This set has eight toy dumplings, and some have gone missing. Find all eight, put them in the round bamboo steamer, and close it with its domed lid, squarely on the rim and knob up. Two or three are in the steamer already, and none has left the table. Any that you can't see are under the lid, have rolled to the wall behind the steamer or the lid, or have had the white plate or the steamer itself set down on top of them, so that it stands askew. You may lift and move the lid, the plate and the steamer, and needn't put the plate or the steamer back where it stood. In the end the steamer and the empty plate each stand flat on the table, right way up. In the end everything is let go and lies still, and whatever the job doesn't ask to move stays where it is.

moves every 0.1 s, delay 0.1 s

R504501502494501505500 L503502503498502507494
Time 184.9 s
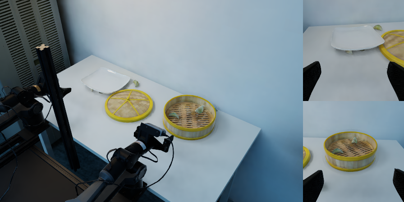C539 R510699446560523577579495440100 L389703529557532575579504438099

R508502505488502509500 L506504505496504514494
R517503510480504515487 L512505511498509523484
R525503515475506519487 L518502516502514528487
R538505522473508522477 L523503520508519530478
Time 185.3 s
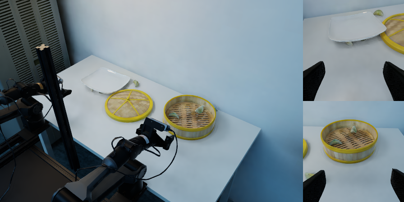C539 R513701448557543570579495439091 L390707531553548570573515434084

R548507528472509523483 L526504522511522531484
R557510533475508522472 L520501517510517521491
R560511536478508520479 L514497511507511511500
R562512538483506517475 L525505521514520519469
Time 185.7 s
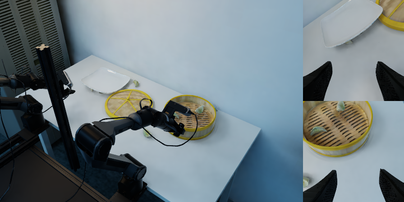C539 R529703457547575546574495433056 L395709537549559564549541423065

R562512538486506515483 L539515534522533532470
R562511537490505512492 L543514536527539534484
R561510537492504510500 L538510532527537529500
R555512534494503508500 L530510527524530523500
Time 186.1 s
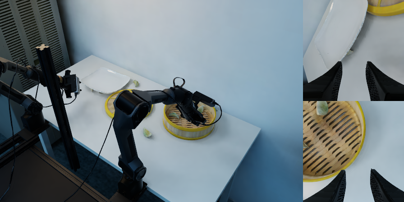C539 R550707471536589529570496429035 L406715545550565558503565424034

R550514530495502507500 L526511524521525518500
R534515520496501506500 L520511519514518513500
R521515511497501505500 L515511515508511508500
R509510504498500503500 L509506510504505504500
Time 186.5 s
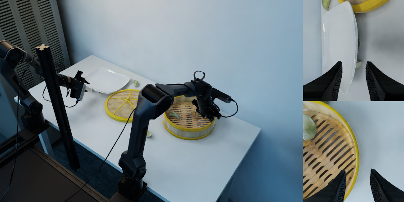C539 R566712480530593523568497427035 L413720551552565555468575442034

R504504502 L506502506502502501500
R502500500 L504498505
R502499500 L503498504
L503497504
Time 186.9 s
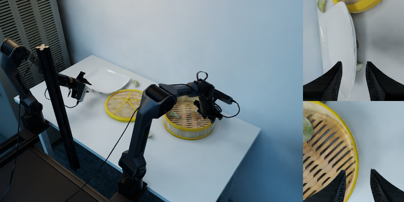C539 R567714481528593522568497427035 L414722552551566554463574444034

L503497504
L502498503
L501499502
hold
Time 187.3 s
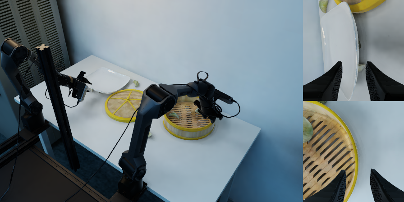C539 R567714481528593522568497427035 L415721553552565555464575445034

hold
hold
hold
R501510502
R502520503
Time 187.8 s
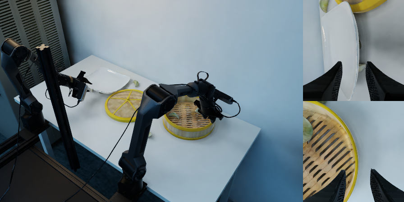C539 R567714481528594522568497427035 L415721553552565555465575444034

R504535506
R505546509
R505539508
R504526508
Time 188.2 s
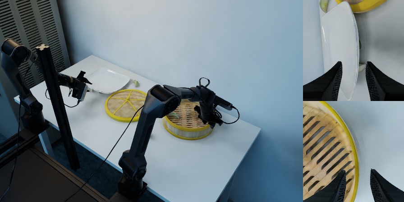C539 R568725482526594521568497427035 L415721553552565555465575444034

R503512506
R502506505
R501503504
R500502504
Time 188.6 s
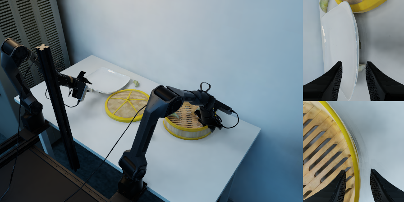C539 R569730483527594521568497427035 L415721553552565555465575444034

R500501504501500499466
R499501503501500499466
R500500503501500499482
R499500503501500499493
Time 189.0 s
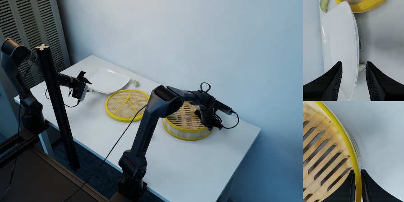C539 R570731483527594521569497427008 L415721553552565555465575444034

R500500503501501500493
R500500502501501500493
R500496502
R500493502
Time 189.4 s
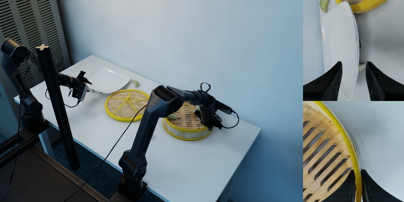C539 R570731483527594521569497428008 L415721553552565555465575444034

R500485502
R499476501
R499466501
R500457502
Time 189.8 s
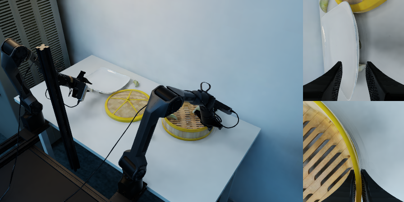C539 R569730482525595520569497427008 L415721553552565555465575444034

R502456504503501497493
R503460504503501497493
R503469504503500497493
R502476503502500498493
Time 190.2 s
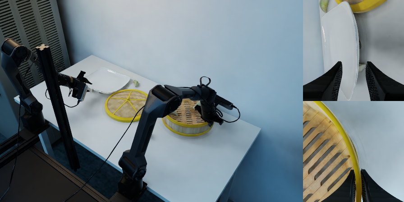C539 R569723482525595520568497427008 L415721553552565555465575444034

R502480503502500497494
R503480503503500497494
R503480503503500497493
R503481503503500497493
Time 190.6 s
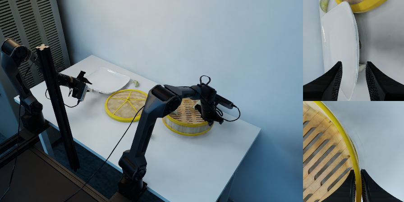C539 R569722482525595519568497427008 L415721553552565555465575444034

R503483503502500498493
R502489502
R500495501
hold
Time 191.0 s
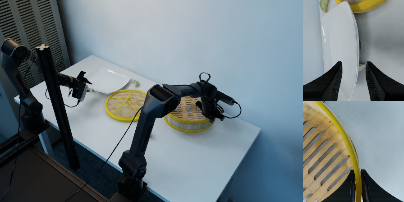C539 R570717483527594521568497427008 L415721553552565555465575444034

hold
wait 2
R492501494
R484501488
R470503478
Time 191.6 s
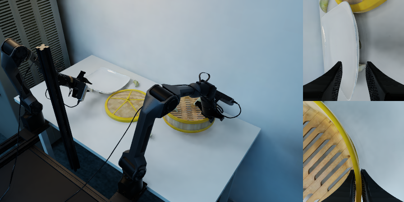C539 R568717482527594521568497427008 L415721553552565555465575444034

R460505472
R453505467
R451505465
R452505464
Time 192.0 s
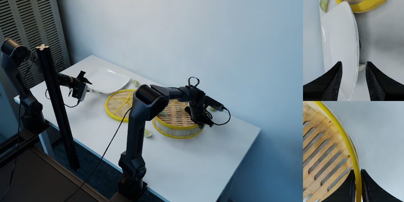C539 R554717472526594521568498427008 L415721553552565555465575444034

R452505464
R452505464
R451506463
R452511463
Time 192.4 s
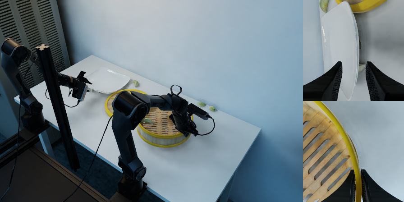C539 R536717459526594521568497427008 L415721553552565555465575444034

R452516464
R462525471500500500494
R472532478
R486531489
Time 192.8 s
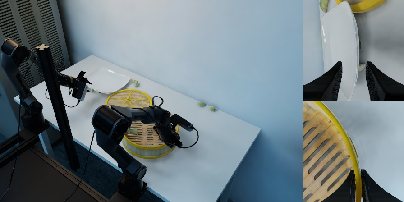C539 R520722447526594521568497427008 L415721553552565555465575444034

R495527497
R498520499
R496517496497498501493
R494515493495496502523
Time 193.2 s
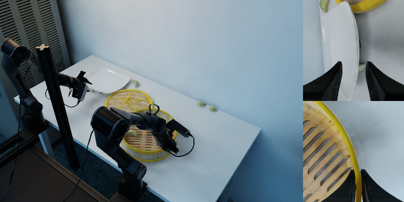C539 R519726447530592526565500424008 L415721553552565555465575444034

R493515492494496502523
R493514492494496502516
R494514492494497503500
R496511493495497502500
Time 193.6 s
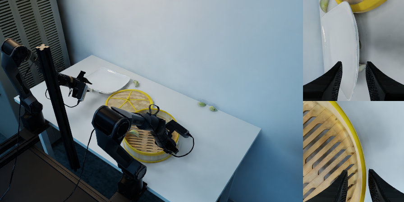C539 R519728447529593525566499425029 L415721553552565555465575444034

R498506495497498501500
R499503497
R499493498504499496500
R498484498508499492500
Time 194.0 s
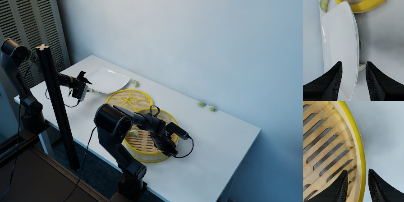C539 R517730446527594522567498426029 L415721553552565555465575444034

R497468497517499485500
R497457496523500481500
R497460497521500482500
R497468498517501486500
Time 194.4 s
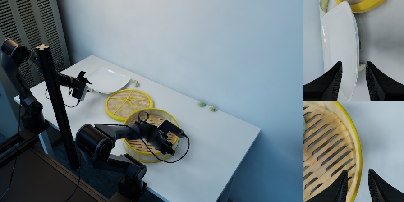C539 R516720444541582539569499428029 L415721553552565555465575444034

R498481499511501493500
R498491499505501497500
R499496499
R499497499
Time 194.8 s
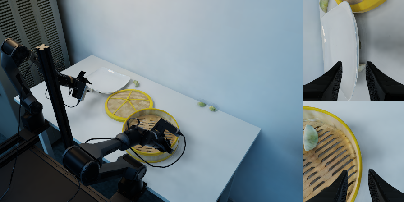C539 R516714444549573548569501428029 L415721553552565555465575444034

R499498499
R499498499
hold
hold
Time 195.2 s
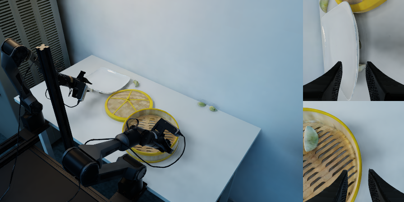C539 R516714444549572548569502427029 L415721553552565555465575444034

hold
hold
hold
L502503504
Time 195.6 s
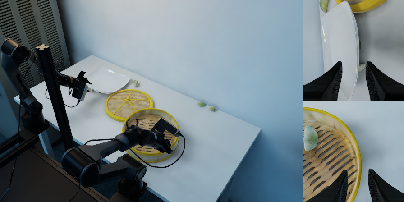C539 R516714444549573548568502427029 L415721553552565555465575444034

L504507507501500499500
L507512512502500498500
L510515516503500498500
L510513519503499499500
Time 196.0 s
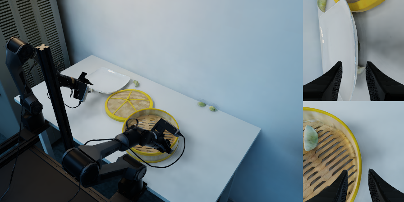C539 R516714444549573548568502427030 L416725555553565555465575444034

L509511520
L508508519
L507507517
L505504512
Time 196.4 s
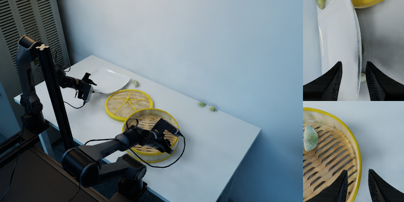C539 R516714444549573548568502427030 L420729561553564556466577445034

L503502507
L501500503
L501500501
L500500500500501500466
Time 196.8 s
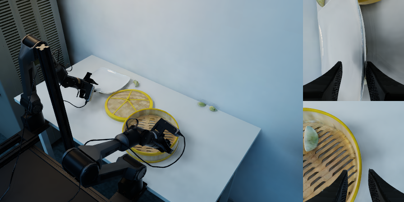C539 R516714444549573548568502427030 L421730564552563557467577445034

L500499500500501500466
L501497501501500499481
L503494502502501498494
L504491503503501497495
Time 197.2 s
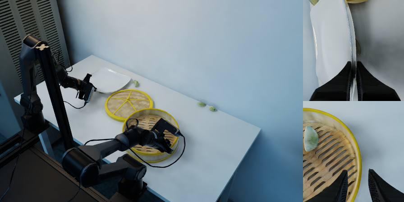C539 R516714444549573548568502427030 L420732563551566555464574443006

L504492503503500497495
L504487503507500494495
L504482503512501491495
L504476504516501487495
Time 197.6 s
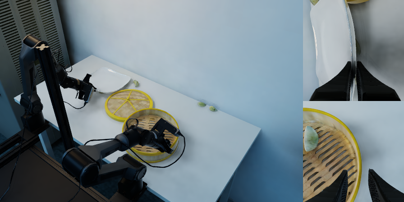C539 R516714444549573548568502427030 L419732562552565555466575444006

L506470506519500484495
L507471509517500487495
L508474511513500490495
L507479510510500493495
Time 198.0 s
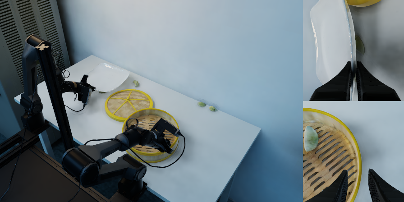C539 R516714444549573548568502427030 L419730561557555561473583451006

L506484508507500495495
L505486507506500496495
L505486507506500496495
L505486507506500496495
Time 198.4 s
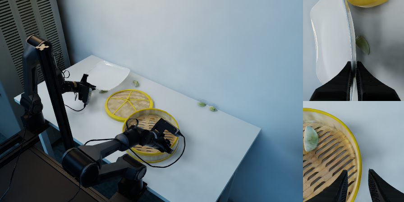C539 R516714444549573548568502427030 L419728562559551563475585454006

L504489505505500497495
L503492504503500498495
L502496502
L502498501
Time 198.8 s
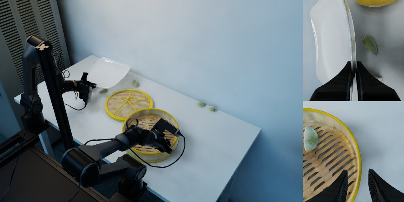C539 R516714444549573548568502427030 L420726563560547565477588458006

L502498501
L502499501
hold
hold
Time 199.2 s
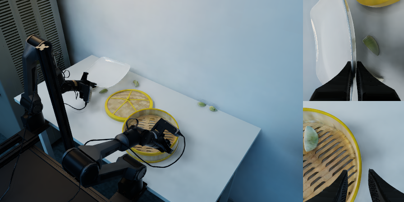C539 R516714444549573548568502427030 L420725564560546565478588458006

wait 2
L493500508500498500495
L487501516500495500495
L476501529500490500495
L467503539499487501495
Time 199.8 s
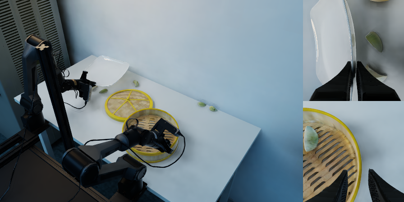C539 R516714444549573548568502427030 L418724567559545568480589459006

L461505544498485501495
L458507546497485501495
L460508544497485501495
L462507542498486501495
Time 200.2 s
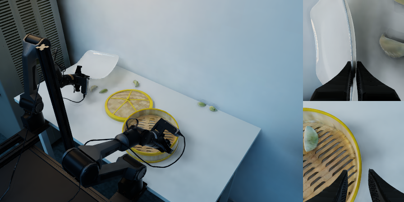C539 R516714444549573548568502427030 L406724582546544577487589456006

L470506533498489501495
L476506526498491500495
L486512512494495501495
L492519502489498501495
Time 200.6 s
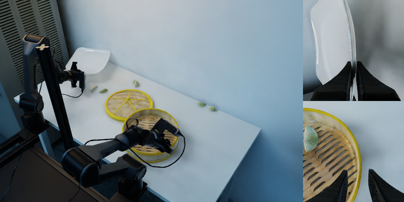C539 R516714444549573548568502427030 L397725593536545582492589454006

L495528494483499503495
L496535490479500503495
L497534489481500504495
L497529490483500503495
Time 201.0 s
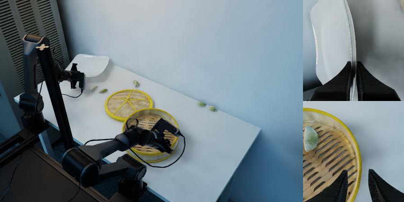C539 R516714444549573548568502427030 L396732592533558574492580441006

L498517495490500502517
L498506499494500501517
L495506492494499502521
L490509484492498502511
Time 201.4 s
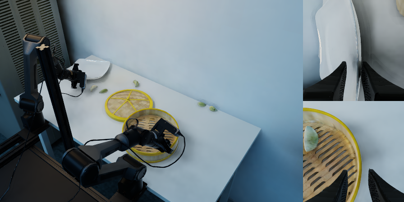C539 R516714444549573548568502427030 L397732594535560572490579439024

L487510477491498503505
L485511471491497503500
L481507461491497503500
L478501454492497503500
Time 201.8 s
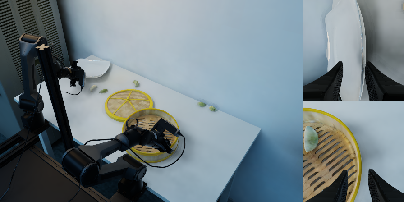C539 R516714444549573548568502427030 L397726592536557574492581442032

L478504457492496503500
L479517458488497504500
L482528466486497505500
L484534473485497505500
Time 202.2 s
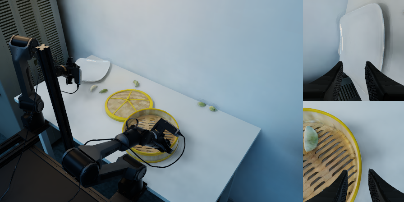C539 R516714444549573548568502427030 L394715586537550579495586449032

L487538477484497506500
L487539478484497506500
L487539478484498506500
L487538478484498506500
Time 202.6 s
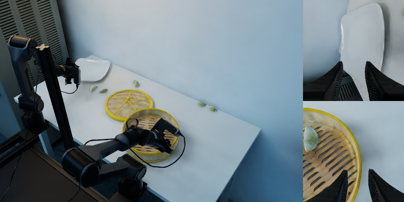C539 R516714444549573548568502427030 L394715584537549579495586449032

L489535481485498505500
L491528485488498505500
L493519490491498504500
L496511495495499502500
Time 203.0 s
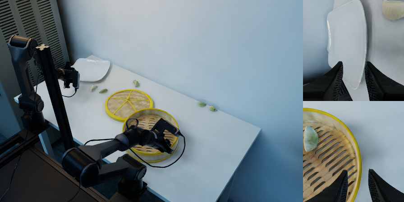C539 R516714444549573548568502427030 L391721580534558574493580440032

L498505498
hold
hold
hold
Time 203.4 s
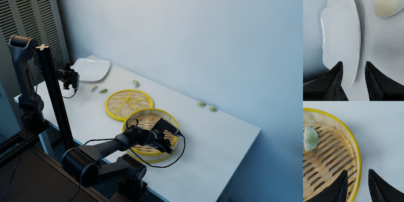C539 R516714444549573548568502427030 L391723579532561572492578438032

R500505500497502505500
R500511500495503510500
R500522501489506520500
R499531501484509528500
R499534501482510531505
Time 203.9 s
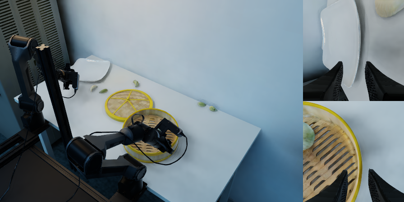C539 R516718445541582540565505424030 L391723579532561572493578438032

R499534500482510531505
R499528500488507521500
R498521501494504512500
R498515500498502505500
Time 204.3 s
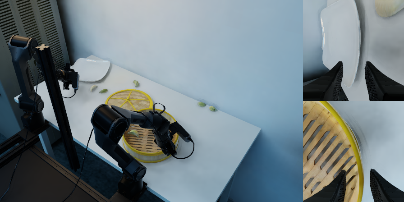C539 R516727445518596522556508417034 L391723579532561572493578438032

R500510501
R500507500
R499506499
R498505498500500502466
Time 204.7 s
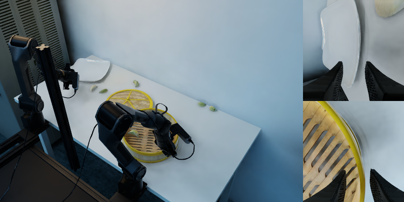C539 R517729446517596521555509417034 L391723579532561572492578438032

R498505498500500502466
R498505498499501502482
R498504499500501501493
R498504499500501501493
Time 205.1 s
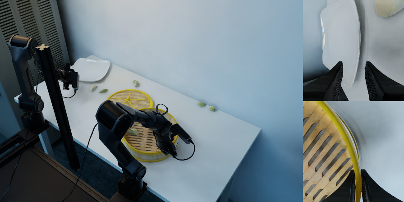C539 R517729445516596521556509418008 L391723579532561572492578438032

R499503499500501501493
R498499499499501501493
R498495500498501501493
R499487499496501500493
